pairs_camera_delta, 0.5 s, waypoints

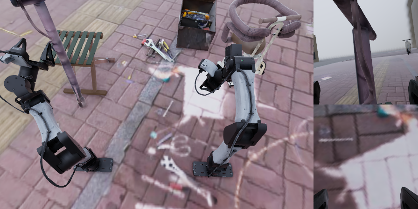R 235 -111 850, -40 12 91, 51 -80 32, 75. L -462 -230 671, 17 -98 9, 98 18 3, 94. Camera 963, -1 -51 -86

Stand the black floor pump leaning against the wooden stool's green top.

done
